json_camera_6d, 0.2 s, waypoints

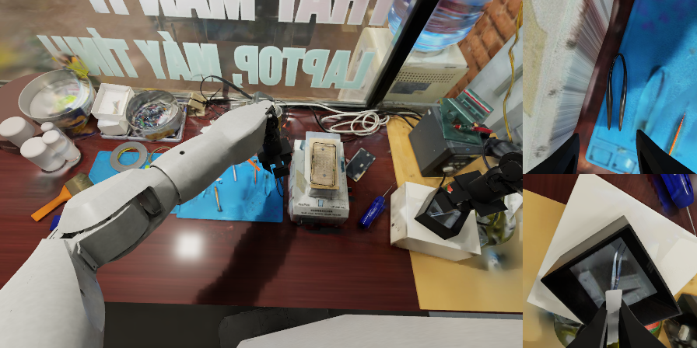R 494 84 662, -1 48 88, -26 -85 46, 8. L 55 -19 837, 21 62 76, -95 30 3, 45. Base. Head -12 62. Camera 818, 0 -47 -88
{"right": {"position": [0.494, 0.084, 0.662], "rotation": [-0.965, 0.225, -0.134, -0.261, -0.850, 0.457], "gripper": 0.008}, "left": {"position": [0.055, -0.019, 0.837], "rotation": [0.212, 0.729, -0.651, -0.954, 0.300, 0.025], "gripper": 0.045}, "base": [0.000, 0.000, 0.000], "head": [-0.214, 1.081]}

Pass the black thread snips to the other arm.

{"right": {"position": [0.497, 0.086, 0.666], "rotation": [-0.966, 0.225, -0.130, -0.260, -0.851, 0.456], "gripper": 0.000}, "left": {"position": [0.053, -0.024, 0.848], "rotation": [0.201, 0.748, -0.632, -0.958, 0.284, 0.032], "gripper": 0.046}, "base": [0.000, 0.000, 0.000], "head": [-0.214, 1.082]}
